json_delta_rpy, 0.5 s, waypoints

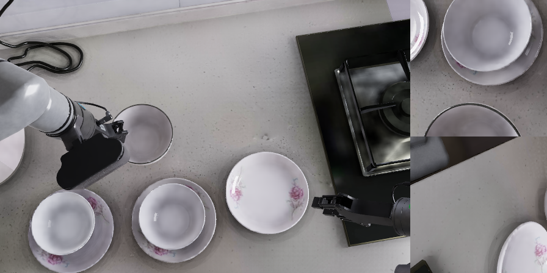R 237 -196 81, 33 58 -75, 37 65 66, 26. L 400 143 94, 6 -23 -97, -25 94 -24, 3. Camera 119 31 938, 31 -5 -95, -16 -99 0

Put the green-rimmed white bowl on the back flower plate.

{"right": {"position": {"x": -1.6, "y": -2.2, "z": 4.1}, "rotation": {"roll": -0.2, "pitch": 0.3, "yaw": -0.2}, "grip": 0.39}, "left": {"position": {"x": 0.2, "y": -0.1, "z": 0.0}, "grip": 0.00}}
